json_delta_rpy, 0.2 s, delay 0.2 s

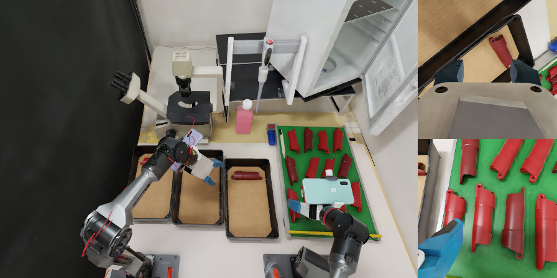R 191 -281 122, 57 5 -82, 0 -100 -5, 46. L 294 14 163, 25 -40 -88, 77 -46 43, 55. Camera -117 25 1007, 56 2 -83, 1 -100 -2

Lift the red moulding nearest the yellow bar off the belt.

{"right": {"position": {"x": 0.4, "y": 0.4, "z": 0.1}, "rotation": {"roll": 0.1, "pitch": 0.1, "yaw": -0.1}, "grip": 0.35}, "left": {"position": {"x": -0.4, "y": -1.0, "z": -0.3}, "rotation": {"roll": 0.2, "pitch": 0.3, "yaw": 0.1}, "grip": 0.42}}
